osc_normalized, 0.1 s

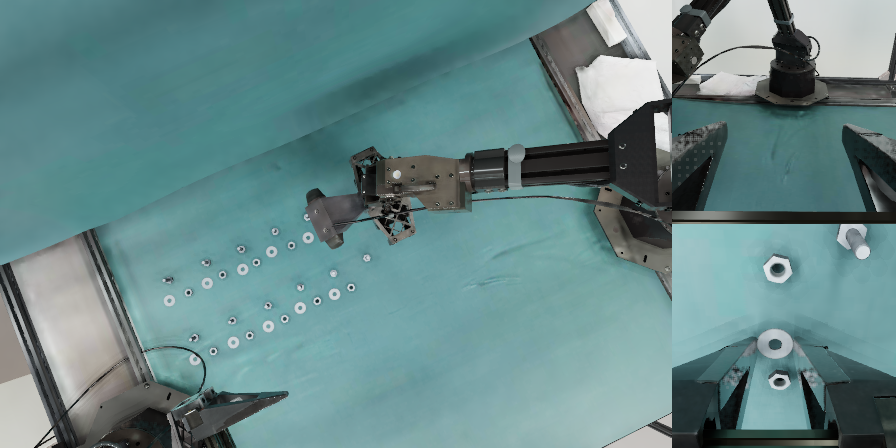R 208 -45 14, -1 -3 -100, 100 1 -1, 19. L 8 183 307, 3 -100 3, -100 -3 1, 62. Camera 136 75 760, 10 -5 -99, -42 -91 0

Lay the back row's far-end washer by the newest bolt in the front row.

[-0.030, 0.016, 0.046, -0.003, 0.002, 0.022, 1.00, 0.000, 0.000, 0.000, 0.000, 0.000, 0.000, -1.00]
